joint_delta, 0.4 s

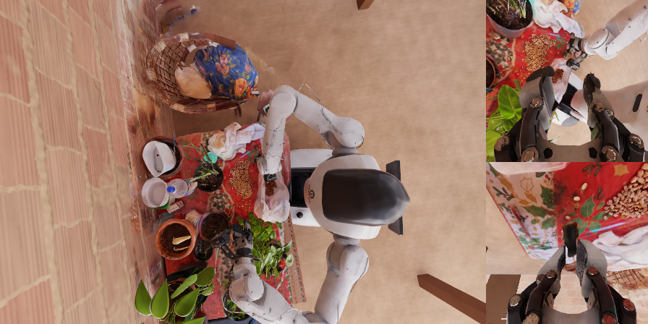R joints 19 -60 -43 -116 -22 -13 67, 312 -177 87, 10 -21 -97, 96 27 4, 13. L joints -26 -27 0 -100 -47 -6 -67, 410 126 468, 8 -77 -63, -66 -52 55, 34. Camera 406 -52 1452, 1 -7 -100, -100 -2 0

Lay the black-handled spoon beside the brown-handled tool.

R447486481509500573509487 L500500500500500500500501
